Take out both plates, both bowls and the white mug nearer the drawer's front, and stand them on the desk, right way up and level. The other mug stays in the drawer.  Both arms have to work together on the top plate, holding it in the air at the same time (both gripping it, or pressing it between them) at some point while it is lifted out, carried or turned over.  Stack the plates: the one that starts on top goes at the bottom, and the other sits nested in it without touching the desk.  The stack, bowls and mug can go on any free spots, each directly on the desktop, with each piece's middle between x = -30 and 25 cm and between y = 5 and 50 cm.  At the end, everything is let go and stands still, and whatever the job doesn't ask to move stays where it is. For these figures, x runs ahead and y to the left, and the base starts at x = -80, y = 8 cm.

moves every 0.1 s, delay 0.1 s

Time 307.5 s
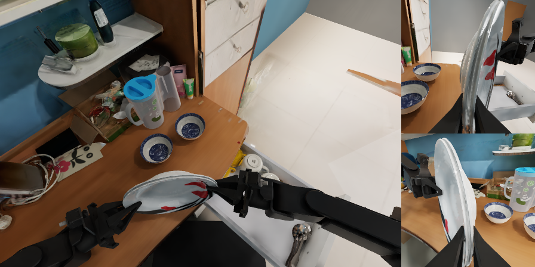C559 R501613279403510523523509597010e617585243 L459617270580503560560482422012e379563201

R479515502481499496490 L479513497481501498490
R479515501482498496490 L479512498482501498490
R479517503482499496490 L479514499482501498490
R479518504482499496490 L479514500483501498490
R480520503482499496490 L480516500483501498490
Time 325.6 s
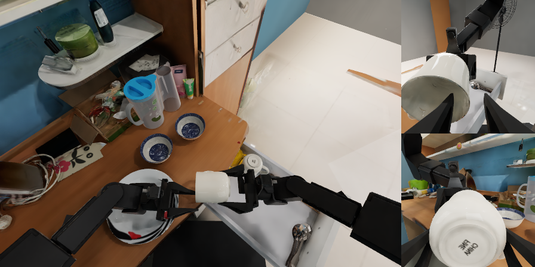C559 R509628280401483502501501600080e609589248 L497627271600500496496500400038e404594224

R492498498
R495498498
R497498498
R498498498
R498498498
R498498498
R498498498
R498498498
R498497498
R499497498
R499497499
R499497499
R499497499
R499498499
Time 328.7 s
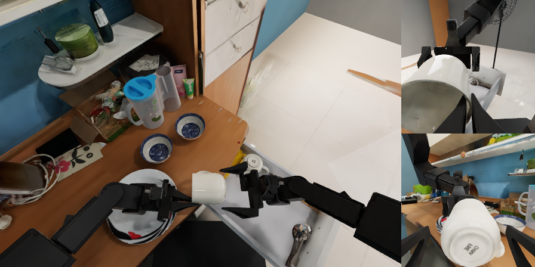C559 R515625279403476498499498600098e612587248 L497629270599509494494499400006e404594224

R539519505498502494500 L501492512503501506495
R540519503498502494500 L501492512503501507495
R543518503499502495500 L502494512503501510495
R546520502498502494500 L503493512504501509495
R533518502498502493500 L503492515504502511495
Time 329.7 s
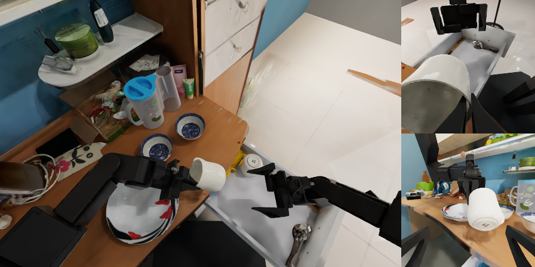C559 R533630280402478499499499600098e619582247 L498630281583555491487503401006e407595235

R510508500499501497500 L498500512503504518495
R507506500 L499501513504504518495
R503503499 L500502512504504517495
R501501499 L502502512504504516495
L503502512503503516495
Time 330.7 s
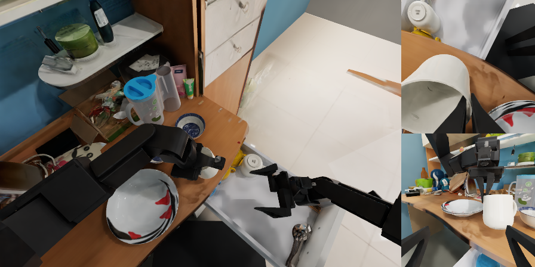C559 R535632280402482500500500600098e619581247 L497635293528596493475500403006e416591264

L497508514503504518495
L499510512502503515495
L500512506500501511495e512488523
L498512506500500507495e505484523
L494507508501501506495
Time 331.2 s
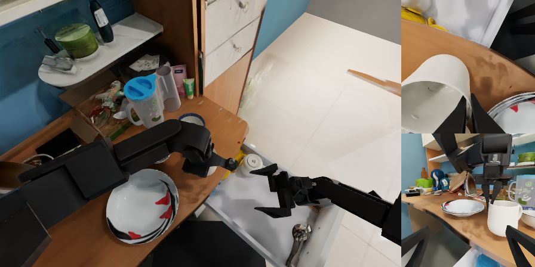C559 R535632280402482500500500600098e619581247 L498639297504600495470497405006e422585277

L493508506500499504495
L496510502e500489512
L497510502e500485515
L491507506502501504495
L491505506501499503495
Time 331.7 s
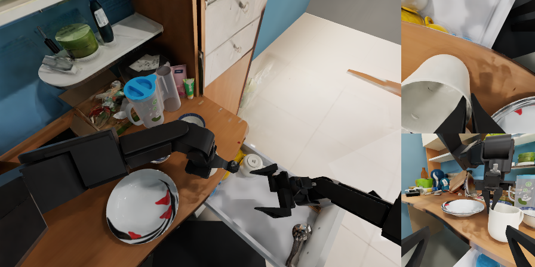C559 R535632280402482500500500600098e619581247 L499643298502600496469496405006e424580284

L492504504
L492503503
L492503504
L493503503
L493503503
L495501502e498496503
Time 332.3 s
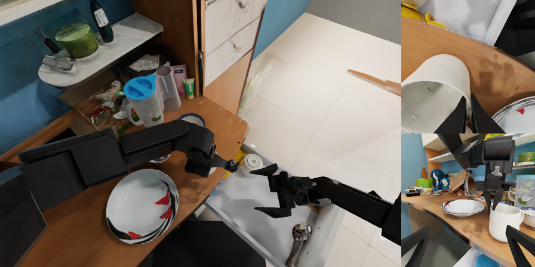C559 R535632280402482500500500600098e619581247 L498643298501600496469496405006e424579284

L495501502
L494501502
L495501501
L496501501
L496501500
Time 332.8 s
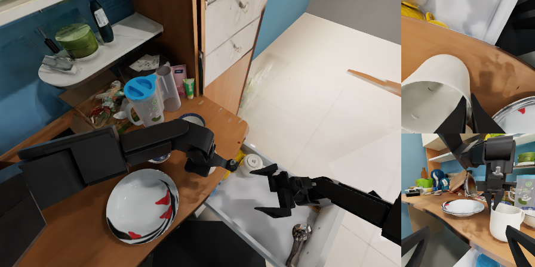C559 R535632280402482500500500600098e619581247 L498643299500600496469497405006e424579285

L497501500
L497501500500499501525
L498501500500500501525
L500493499500500500519
L503485499e498481515
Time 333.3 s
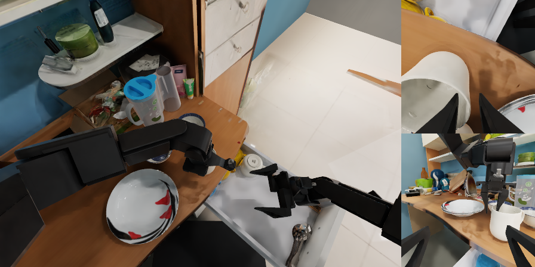C559 R535632280402482500500500600098e619581247 L496644299499600496471496404027e423578286

L505474500e495473520
L501465504503504499500
L499468497501503492500
L494474490500502487500e471479498
L483476491501501485500e459476490
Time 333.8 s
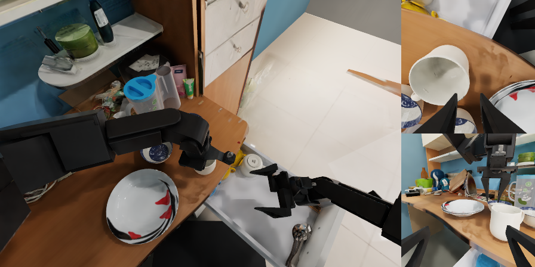C559 R535632280402482500500500600098e619581247 L495633299505600495471497404029e417569289

L478475492502503484500
L479477489501502482500
L480478488501501482500
L490488486500501490500
L499497486499501497500
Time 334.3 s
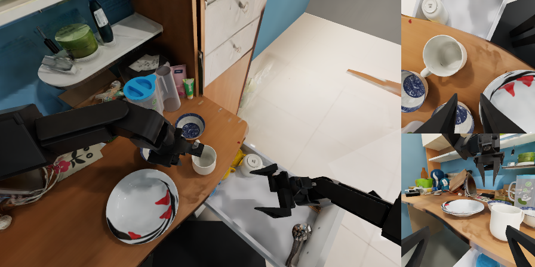C559 R535632280402482500500500600098e619581247 L482623299531595498472507404029e397558281

L511499489498502497500
L510499490498502498500
L510500491
L510500491499502498500
L510499492499502498500
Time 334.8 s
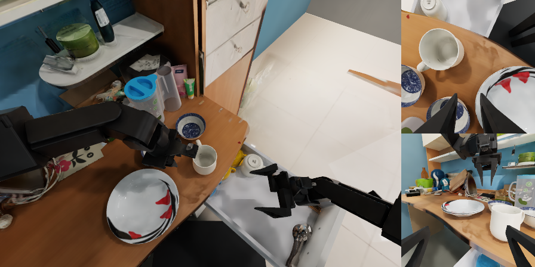C559 R535632280402482500500500600098e619581247 L481623297532595497472507404029e395558279

L507499494
L504499498
L502500499
hold
hold
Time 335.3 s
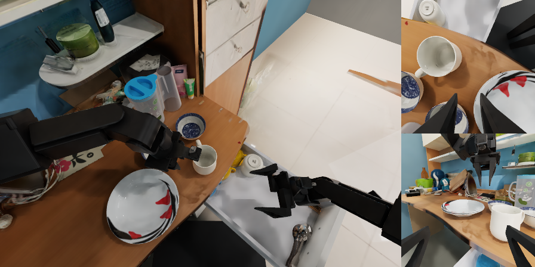C559 R535632280402482500500500600098e619581247 L483622296533594496471507405029e395559279

hold
hold
hold
hold
hold
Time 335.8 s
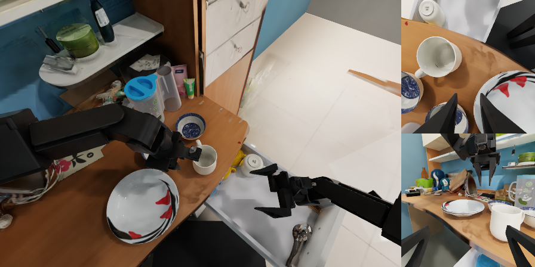C559 R535632280402482500500500600098e619581247 L483622296533594496471506405029e395559279

hold
hold
hold
hold
hold
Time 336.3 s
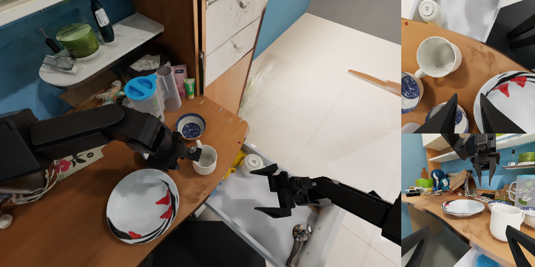C559 R535632280402482500500500600098e619581247 L484622296533594496471507405029e396559279

hold
hold
hold
hold
hold
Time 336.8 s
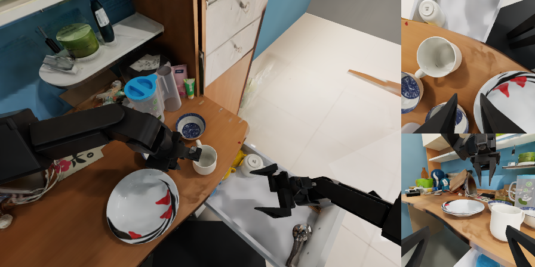C559 R535632280402482500500500600098e619581247 L484622296533594496471507405029e396559279

done
